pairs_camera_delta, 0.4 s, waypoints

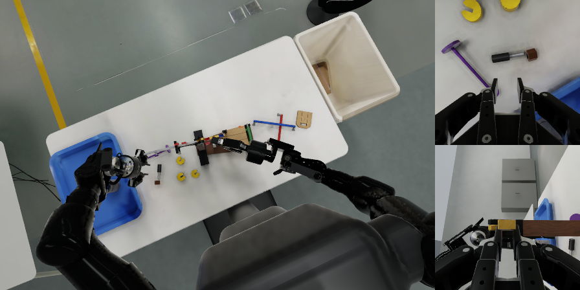R -7 -15 728, -96 -27 2, -1 12 99, 15. L -284 96 860, 11 16 98, -19 97 -14, 34. Camera 926, 0 -12 -99

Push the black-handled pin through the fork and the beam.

R: position x=+0 y=+0 z=+0 rotation rx=+0.1 ry=+0.0 rz=+0.0 grip=-15 | L: position x=+9 y=+5 z=-2 rotation rx=+0.3 ry=-4.7 rz=-37.3 grip=-1
